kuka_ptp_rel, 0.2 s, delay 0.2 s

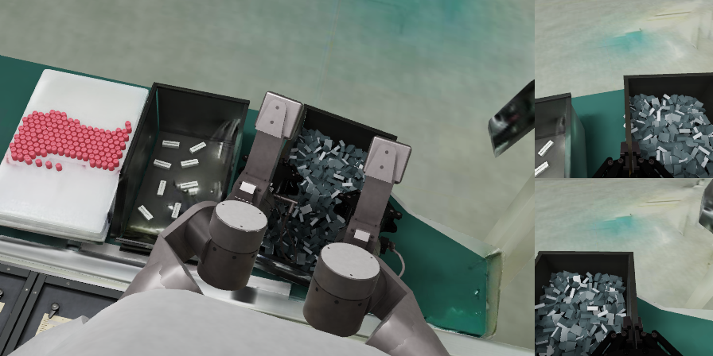R joints 37 26 -61 -99 68 18 -73, 563 -125 106, 87 -15 -46, -17 -99 0, 3. L joints -25 5 40 -91 -38 41 41, 588 14 108, 87 -16 -46, -18 -98 0, 4. Camera -4 1 855, 60 3 -80, 19 -98 10

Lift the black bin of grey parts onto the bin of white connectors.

R: PTP_REL {A1 1.95, A2 -0.21, A3 1.91, A4 -3.08, A5 3.39, A6 3.75, A7 -3.45}
R: GRIP(0.0)
L: PTP_REL {A1 -1.45, A2 -1.23, A3 -1.94, A4 -3.06, A5 -1.99, A6 5.32, A7 2.39}
L: GRIP(0.0)
